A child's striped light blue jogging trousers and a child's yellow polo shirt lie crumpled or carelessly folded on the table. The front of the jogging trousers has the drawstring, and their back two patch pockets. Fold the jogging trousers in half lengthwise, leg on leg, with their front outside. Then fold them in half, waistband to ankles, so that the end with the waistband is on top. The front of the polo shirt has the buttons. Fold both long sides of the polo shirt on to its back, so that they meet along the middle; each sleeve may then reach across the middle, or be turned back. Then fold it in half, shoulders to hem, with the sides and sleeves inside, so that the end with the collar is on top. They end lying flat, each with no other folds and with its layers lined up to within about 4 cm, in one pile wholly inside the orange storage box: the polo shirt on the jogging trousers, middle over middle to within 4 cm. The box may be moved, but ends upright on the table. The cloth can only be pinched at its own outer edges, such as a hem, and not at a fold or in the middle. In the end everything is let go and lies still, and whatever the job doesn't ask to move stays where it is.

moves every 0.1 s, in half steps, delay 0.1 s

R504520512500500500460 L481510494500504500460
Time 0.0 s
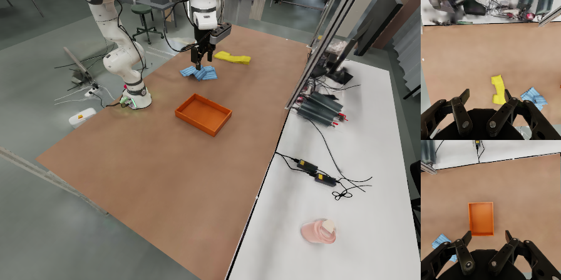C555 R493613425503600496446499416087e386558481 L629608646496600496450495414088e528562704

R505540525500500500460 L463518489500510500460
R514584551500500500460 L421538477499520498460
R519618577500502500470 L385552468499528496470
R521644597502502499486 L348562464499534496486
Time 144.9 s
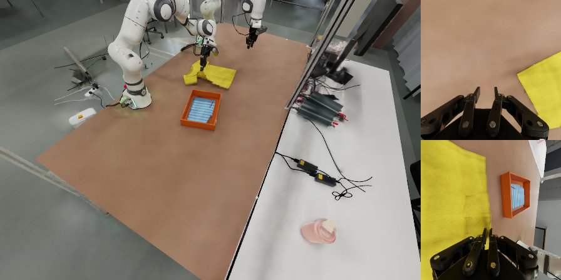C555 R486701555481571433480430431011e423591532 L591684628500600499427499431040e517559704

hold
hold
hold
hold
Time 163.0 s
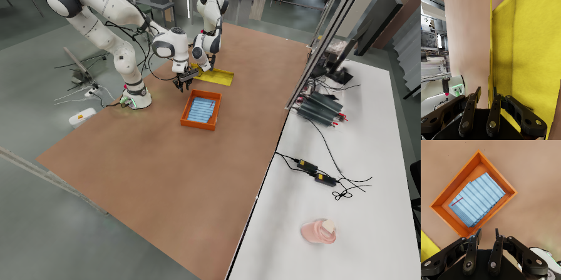C555 R461684472501600499421500438039e354563470 L498707588519569570481573434038e507609641

L512508492504504495500
L510510490
L508508490
L505502489
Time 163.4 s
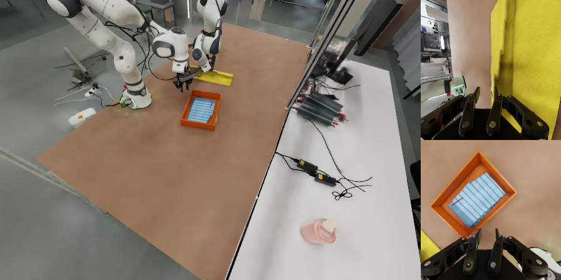C555 R461684472501600499421500438039e354563470 L499708589521567572481574436040e507611640

L505498489
L504494492
L502494496
L501496502
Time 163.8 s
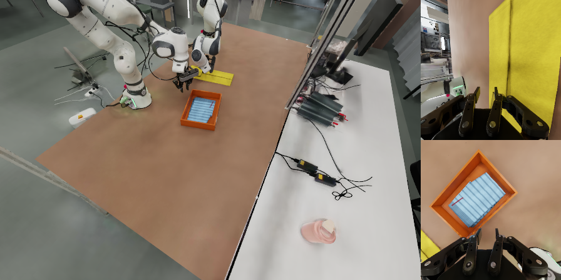C555 R461684472501600499421500438039e354563470 L499708587521567571482574436040e506613639

L501498504
L501498504
L501498504
L501498504
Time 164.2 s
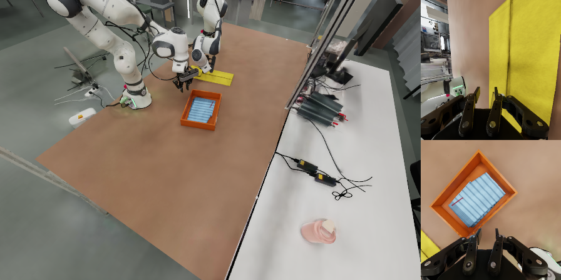C555 R461684472501600499421500438039e354563470 L499708587521567571482574436040e506613639

L501498504
L501498504
L501498504
L501498504
L499498503
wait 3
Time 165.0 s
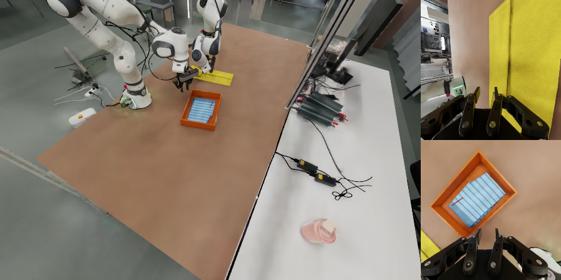C555 R461684472501600499421500438039e354563470 L499708587521567571482575436040e506613639

hold
hold
hold
hold
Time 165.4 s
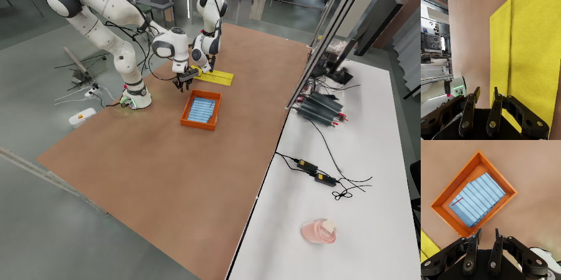C555 R461684472501600499421500438039e354563470 L499707587522567571481574436040e506612640

L500504500
L500504500
hold
hold
hold
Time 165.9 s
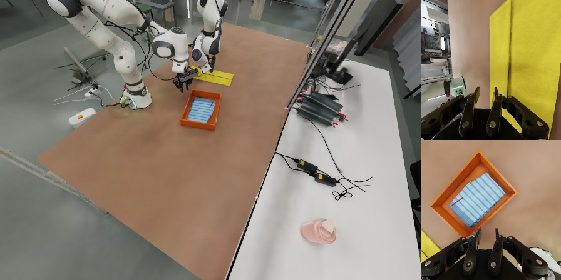C555 R461684472501600499421500438039e354563470 L499708587522567571481574436040e506612640

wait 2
R506502523501504502493 L494484485491498504500
R510506546501508502493 L489470471480498506500
R523512593498514501493 L495448447466506518500
R532516631498520501500 L505428433456514528500
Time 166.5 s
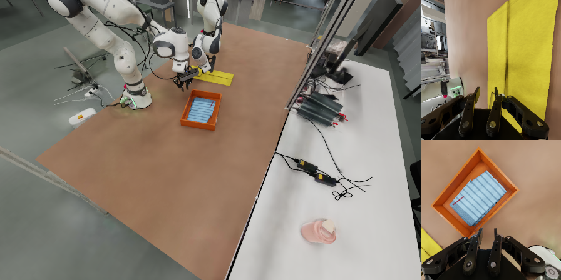C555 R462684476501600501420501441033e356562470 L499707584520572567480570431040e507609641

R540522660497524502500 L540428438461536542500
R545526671495526503500 L574438449468554549500
R548528674495526503500 L601460459475568549500
R548530674495528503500 L610480462479576546500
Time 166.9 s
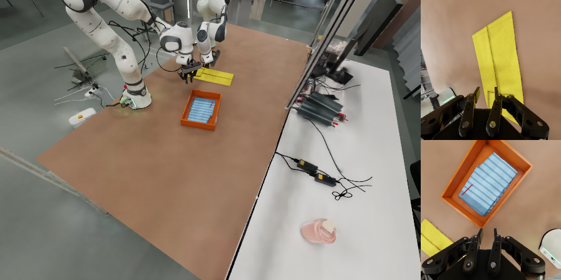C555 R467686500502600501413502451032e366560474 L504697573514587547454548425040e514597648

R540530674497528502500 L607496462479582544500
R533530674498530504500 L602502458480584541500
R521528675499530503500 L599506456477586538500
R514526678499530503500 L599508453477586533500
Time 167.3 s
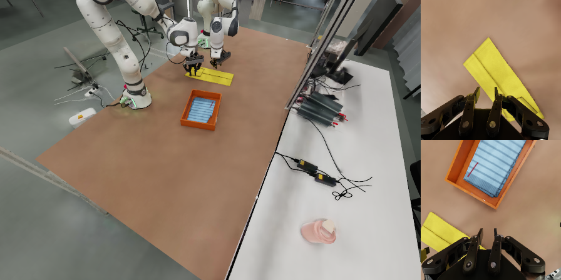C555 R472691528501600500406501465032e381558485 L522695566509594532418525448040e525590656

R501526677498530501500 L600512450474588530500
R492524678498530501500 L601518449474588525500
R479524677500530500500 L600520450473586521500e555506527
R474522676500530500500 L595524451472584519500e555514523
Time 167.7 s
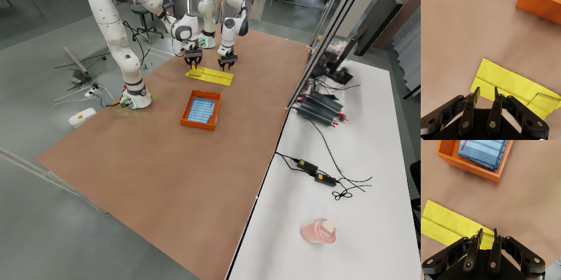C555 R470694556500600499402500480032e391560497 L538698559504599515401506488040e534588661

R467522674500530500500 L575520458477568513500
R463520672500530500500 L558518465481554508500
R464520666498528501500 L531512471489532505500
R467520659497528499500 L509510474493518505500
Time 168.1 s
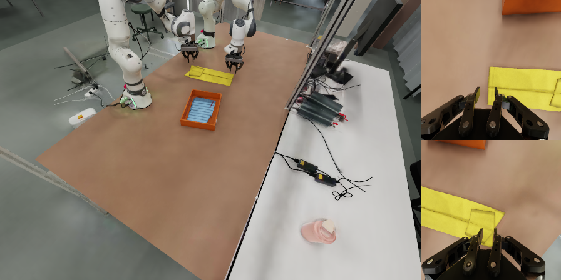C555 R462698584500600501400500497032e398564509 L551700555501600503403500522040e540588665

R478516627494522499500 L498508477497508502500
R490512597494516499500 L497508478
R505504550494508499500 L498510480
R516496516495504496500 L501510480
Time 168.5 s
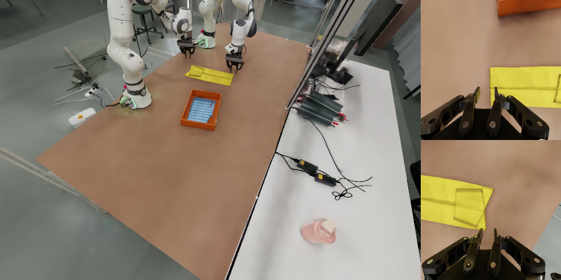C555 R455702605498600501400498508032e402569519 L552700554501600502404501528040e541589665

R520488494495502496500 L502510482
R519484485495500496500 L503506483
R517484483495498496500 L505502487
R517484483495498496500 L504500492
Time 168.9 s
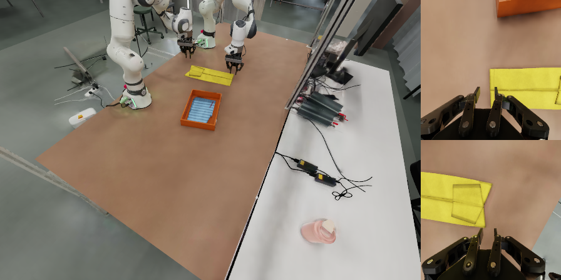C555 R456703608498600501401498510032e403571522 L551701553500600501404500528040e542590665

R514486485 L503498498
R509488489
R502490492 L499496506
R498492494 L497496507
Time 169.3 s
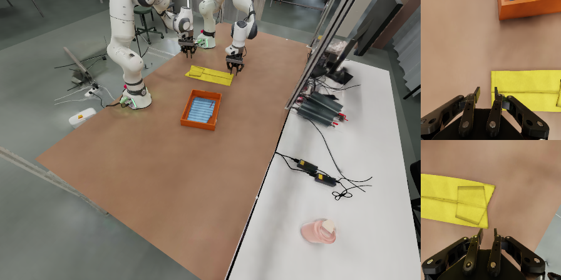C555 R458702607499600499400499510032e404571521 L552701551500600500404500528040e542591664

R495494496 L497498507
R495496496 L500498507
R493498497 L502498506
R493500497 L501498504
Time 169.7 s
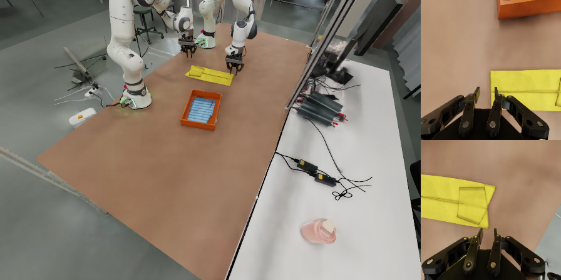C555 R459701606500600499400500510032e403571521 L552701552500600501404499528040e542591664

R495502496 L502498503
R495502496 L502496503
R498502497 L501496502
L501496502
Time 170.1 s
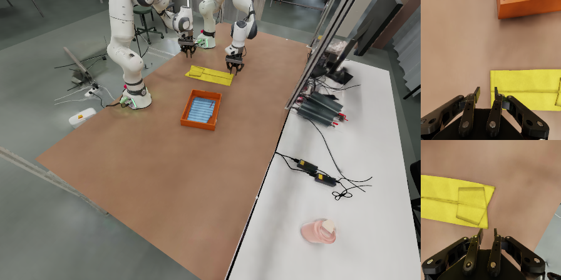C555 R458701606499600498400500509032e403571521 L552701552500600501404499528040e542591664

L501496502
L501496502
L501496502
hold
hold
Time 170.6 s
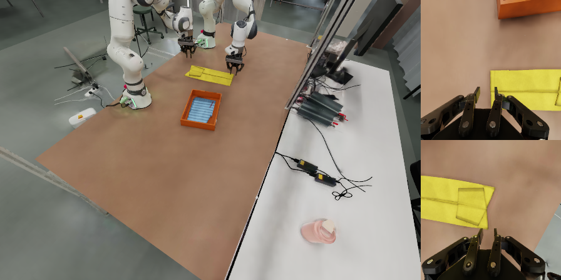C555 R458701606499600498400500509032e403570520 L552701552500600501404499528040e542591664

hold
hold
hold
hold
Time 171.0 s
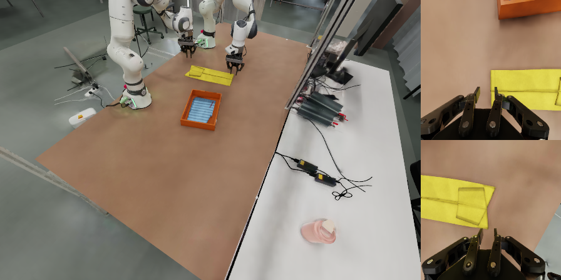C555 R458701606500600499400500509032e403571521 L552701552500600501404500528040e542591664

hold
R504520502 L496522501
R507540503 L493542500
R511574505500496500500 L489574498499500503500
R516602509 L484602491
R517604510 L484602484
R517594510498494501500e525546558 L485594481495498503500
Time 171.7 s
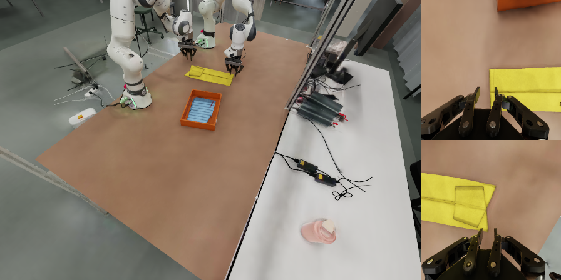C555 R458708605500600500400500509032e405572523 L551708554501600503404500529040e542593663

R517574510e514540551 L487576482495498503500
R516556513 L492560481495498503500
R511546519 L496550481494496502500
R509544520 L498548480494496502500
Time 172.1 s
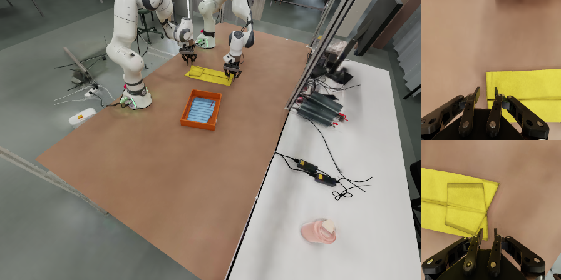C555 R459718604501600499400501508032e408577528 L550718554499600503405499530040e544597660

R510536518 L498538480496496501500
R510528518 L496530481
R510520518 L495522479496496501500
R510516518 L497518478494496502500
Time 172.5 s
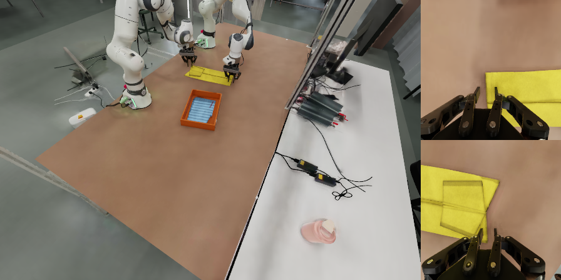C555 R459721605501600499400501508032e408578529 L550721554500600503405499530040e544599659

R509514516501498502467 L497516478494496502460
R509514516501498502467 L499516481497496502460
R507514514501498502468 L498514487498498501461
R505512511499498503485 L500512490498498501477
